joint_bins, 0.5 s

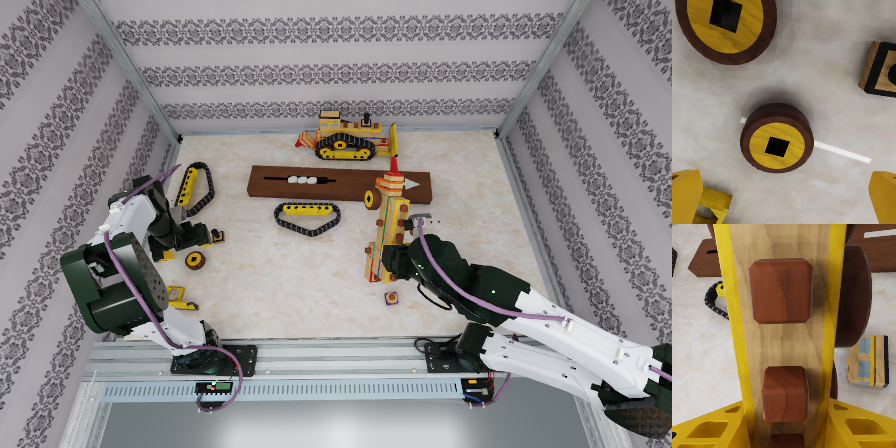R joints 54 47 43 -35 20 41, 200 -122 201, 70 39 -60, 22 -92 -34, 31. L joints 25 94 64 -59 3 1, 267 405 68, 3 -2 -100, 35 -93 3, 84. Camera -102 2 848, 49 1 -87, -1 -100 -1

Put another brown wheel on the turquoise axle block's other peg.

128 128 128 128 128 128 0 126 129 121 138 125 125 233
